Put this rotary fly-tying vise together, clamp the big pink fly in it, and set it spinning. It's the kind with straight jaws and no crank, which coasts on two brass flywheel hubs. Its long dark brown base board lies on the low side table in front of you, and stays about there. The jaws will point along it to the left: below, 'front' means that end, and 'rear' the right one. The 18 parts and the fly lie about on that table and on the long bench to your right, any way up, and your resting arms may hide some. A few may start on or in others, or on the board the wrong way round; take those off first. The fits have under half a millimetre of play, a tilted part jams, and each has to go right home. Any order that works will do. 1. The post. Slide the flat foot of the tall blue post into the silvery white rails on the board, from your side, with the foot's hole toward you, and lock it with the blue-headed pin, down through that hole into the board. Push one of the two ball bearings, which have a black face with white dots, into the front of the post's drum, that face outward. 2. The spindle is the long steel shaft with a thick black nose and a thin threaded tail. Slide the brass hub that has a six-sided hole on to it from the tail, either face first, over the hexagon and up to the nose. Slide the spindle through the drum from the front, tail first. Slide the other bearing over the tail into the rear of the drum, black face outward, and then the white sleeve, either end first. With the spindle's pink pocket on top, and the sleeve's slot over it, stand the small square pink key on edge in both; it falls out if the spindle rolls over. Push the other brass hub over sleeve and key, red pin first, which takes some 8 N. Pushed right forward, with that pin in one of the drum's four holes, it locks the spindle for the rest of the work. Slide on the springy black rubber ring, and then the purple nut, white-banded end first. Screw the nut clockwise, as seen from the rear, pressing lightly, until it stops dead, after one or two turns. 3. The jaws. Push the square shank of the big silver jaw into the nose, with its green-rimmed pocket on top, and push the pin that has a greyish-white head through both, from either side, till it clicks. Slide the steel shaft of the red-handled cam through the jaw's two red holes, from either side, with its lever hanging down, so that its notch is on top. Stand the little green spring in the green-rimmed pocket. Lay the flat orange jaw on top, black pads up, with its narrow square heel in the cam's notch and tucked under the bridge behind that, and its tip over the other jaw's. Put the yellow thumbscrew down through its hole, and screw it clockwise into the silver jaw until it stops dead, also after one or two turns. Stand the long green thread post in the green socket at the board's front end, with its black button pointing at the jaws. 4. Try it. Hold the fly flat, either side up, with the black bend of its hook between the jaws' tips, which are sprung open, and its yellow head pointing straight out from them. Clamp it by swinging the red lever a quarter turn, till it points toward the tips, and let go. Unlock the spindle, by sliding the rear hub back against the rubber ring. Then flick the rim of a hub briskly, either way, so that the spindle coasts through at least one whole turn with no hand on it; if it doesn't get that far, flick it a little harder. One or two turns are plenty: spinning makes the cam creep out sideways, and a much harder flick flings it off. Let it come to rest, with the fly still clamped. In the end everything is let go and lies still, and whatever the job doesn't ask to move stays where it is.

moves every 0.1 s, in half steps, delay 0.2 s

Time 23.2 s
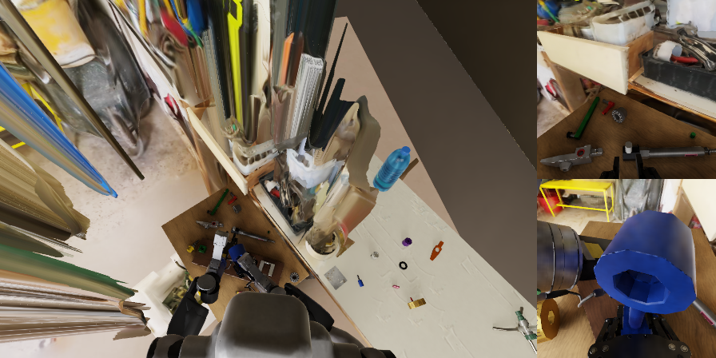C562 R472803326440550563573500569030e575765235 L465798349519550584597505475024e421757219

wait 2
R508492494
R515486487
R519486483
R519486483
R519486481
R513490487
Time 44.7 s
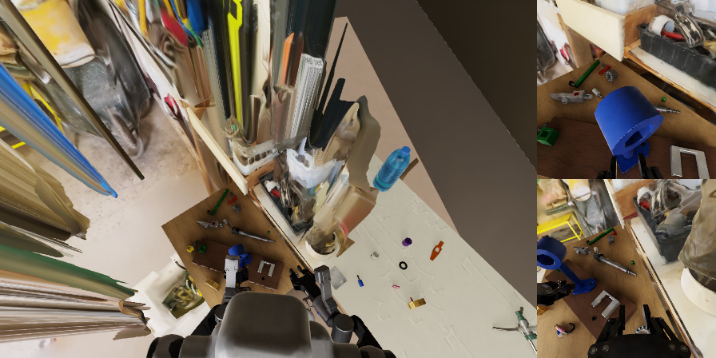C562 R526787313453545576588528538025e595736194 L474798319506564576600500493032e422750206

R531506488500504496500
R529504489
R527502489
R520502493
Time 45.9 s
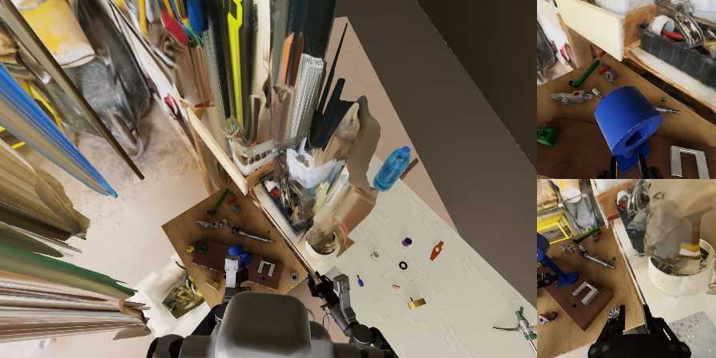C562 R542788307458545579591525534025e599724188 L474798319506564576600500493032e422750206

R522504491
R526504491502502498500
R532506490
R529506489500502496500
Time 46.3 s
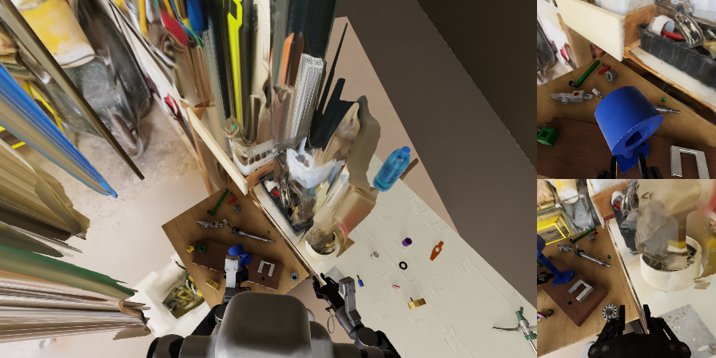C562 R546788306459545580591524533025e599721186 L474798319506564576600500493032e422750206

R532504490
R529504489500502496500
R532504490
R522504491
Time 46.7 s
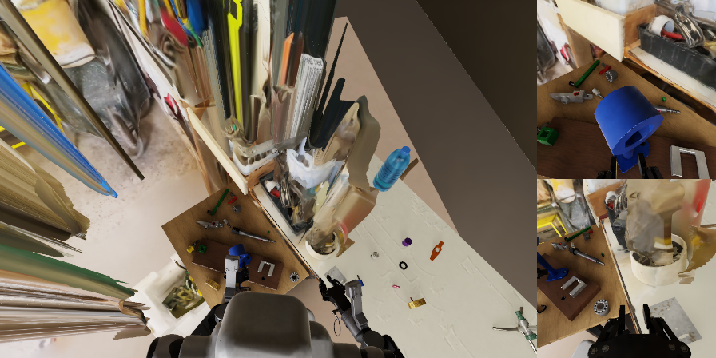C562 R552788304461545580592522532025e599717185 L474798319506564576600500493032e422750206

R522504493500502496500e485494487
R526504491502502496500e481494485
R532502490502502496500
R534504490
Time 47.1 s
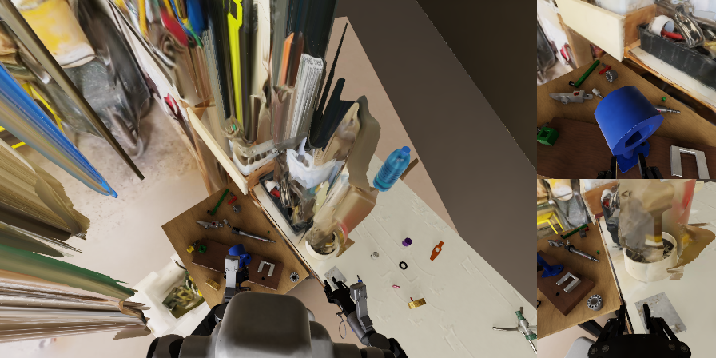C562 R556788303462546581593520532025e599715183 L474798319506564576600500493032e422750206

R532504490500502496500
R532506490500502494500e477496483
R529504489e471500481
R526502495502504498500
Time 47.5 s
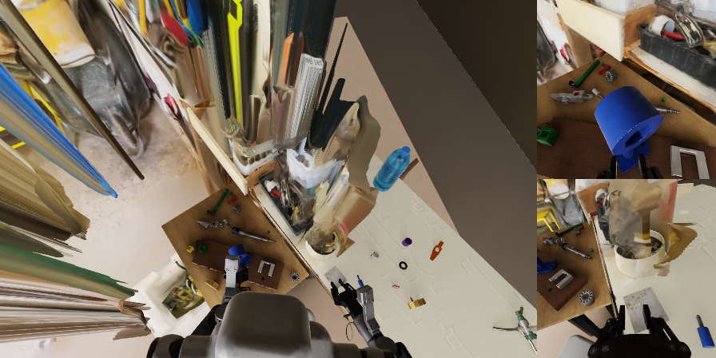C562 R562789301464546581593517532025e597713182 L474798319506564576600500493032e422750206

R526502495502502496500
R528502491500500494500
R531504488e475502485
R529504489500500496500e469508484
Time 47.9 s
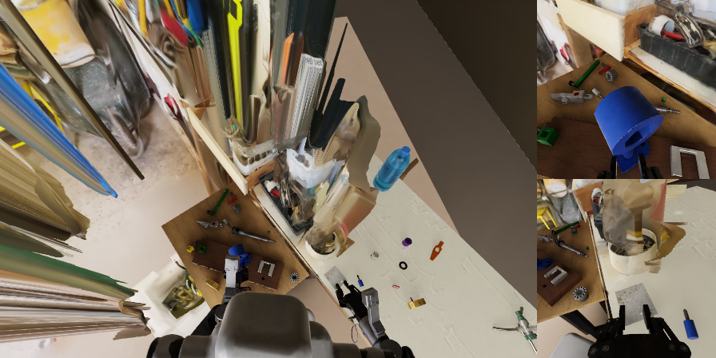C562 R567789300465546582594515532025e594713179 L474798319506564576600500493032e422750206

R536502494502504494500
R534502494502502494500
R532502490
R524504493500500496500e471514489
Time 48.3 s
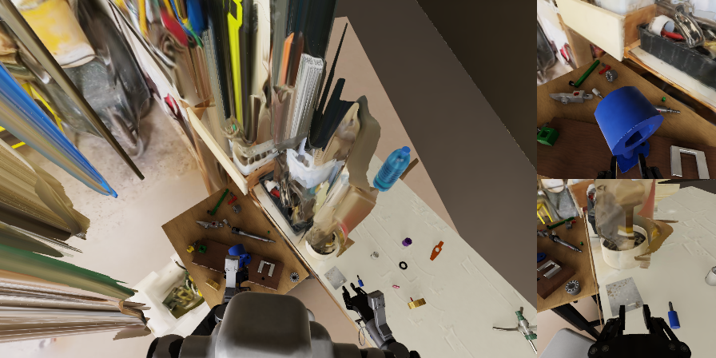C562 R573789298467547582594511532025e590713177 L474798319506564576600500493032e422750206

R522504493e465518488
R528498497504504496500
R532500494502502494500
R526502493
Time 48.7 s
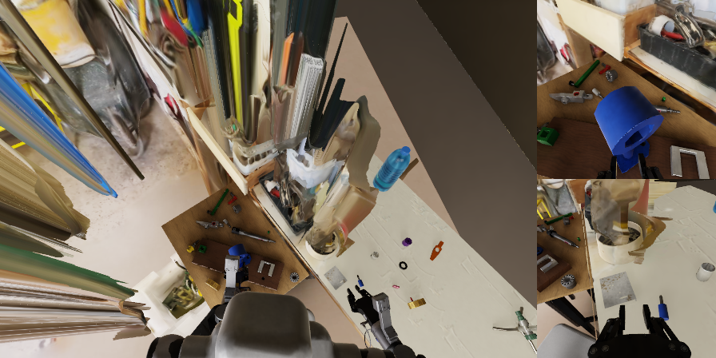C562 R577790296467548581594509532025e587714176 L474798319506564576600500493032e422750206

R524504493500500496500e476516493
R522502493e468522492
R524500499502502496500
R520500497
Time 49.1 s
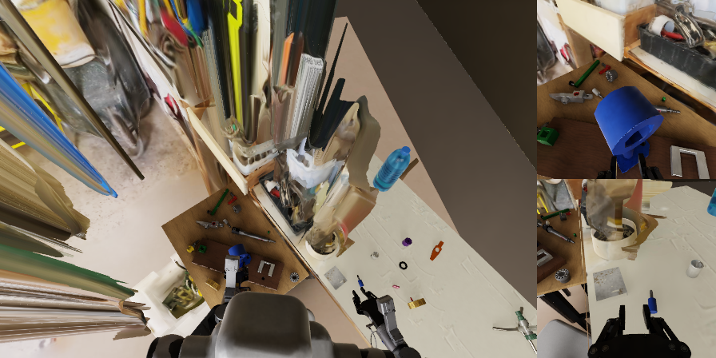C562 R581790294468549581594506533025e585714175 L474798319506564576600500493032e422750206

R516500497
R514500497502500498500e478516497
R514502495e474520497
R514500499
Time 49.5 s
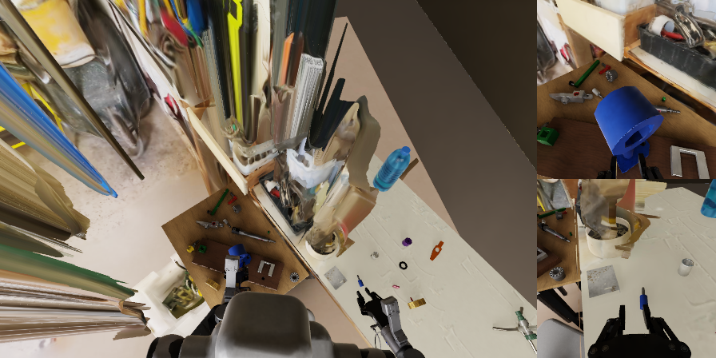C562 R585790294469549581594504533025e582716174 L474798319506564576600500493032e422750206

R510502503500502498500
R508504506
R508504506502500498500e486520503
R508506506e484522503
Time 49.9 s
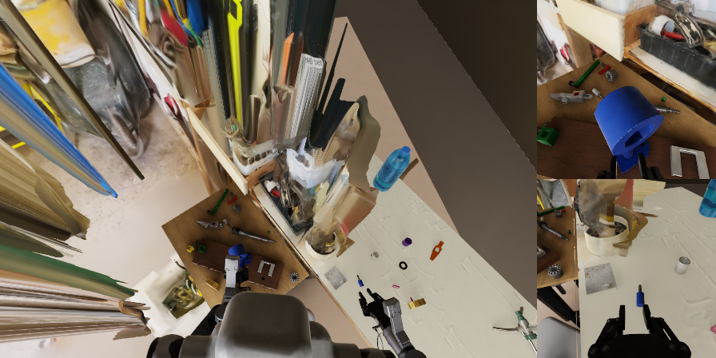C562 R586790293470549582594504533025e580719174 L474798319506564576600500493032e422750206

R510504507502502498500
R508504506
R508506506
R508506506500500498500
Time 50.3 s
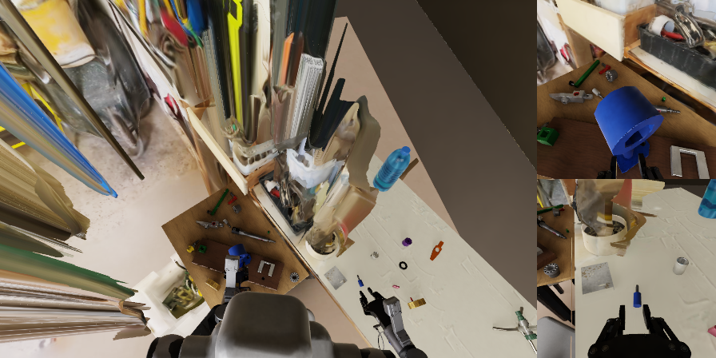C562 R588791294470549582594502534025e579721175 L474798319506564576600500493032e422750206

R508506508
R506506506500500498500
R504504504e492512502
Re490510501
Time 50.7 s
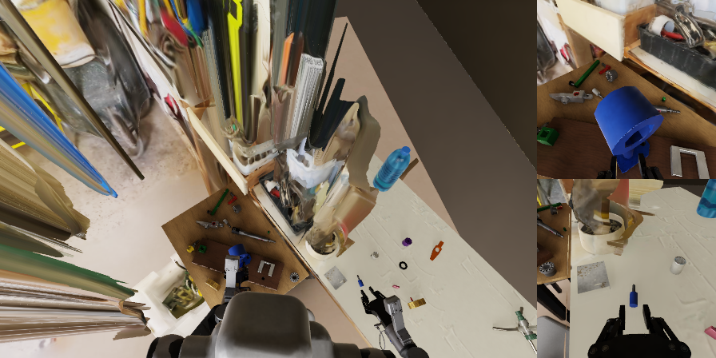C562 R589792295470549582594501534025e579722176 L474798319506564576600500493032e422750206

R504500504
hold
hold
hold
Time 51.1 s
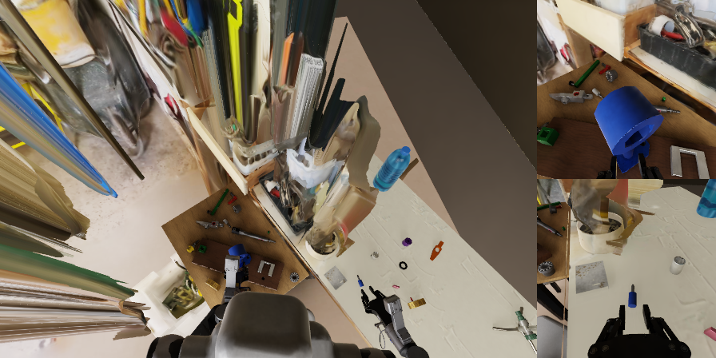C562 R589793296470550582594501534025e579724176 L474798319506564576600500493032e422750206

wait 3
R496504504500502498500
R494508508500504498500
R491506512500504500500
R491506510500504502500
R491506510
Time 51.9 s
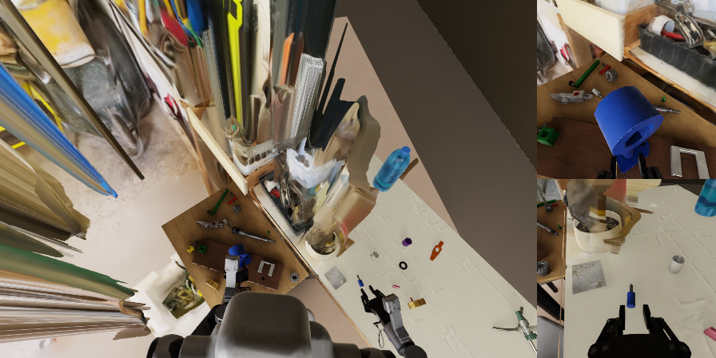C562 R589794297473550582595500532025e578725176 L474798319506564576600500493032e422750206

R492506508500502500500
R494506508
R494504508
R494502508500502500500
